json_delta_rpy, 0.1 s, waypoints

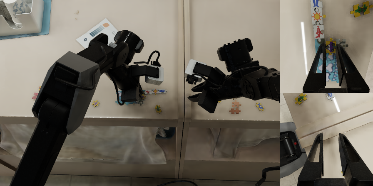R 414 -57 56, 22 61 -76, 94 -34 0, 20. L 426 93 16, 1 -27 -96, -100 -2 0, 14. Camera 18 -7 862, 44 11 -89, 7 -99 -8

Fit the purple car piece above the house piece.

{"right": {"position": {"x": 0.1, "y": -0.5, "z": -0.3}, "grip": 0.21}, "left": {"position": {"x": -0.3, "y": 0.7, "z": -0.8}, "rotation": {"roll": -0.1, "pitch": -0.2, "yaw": -0.1}, "grip": 0.28}}
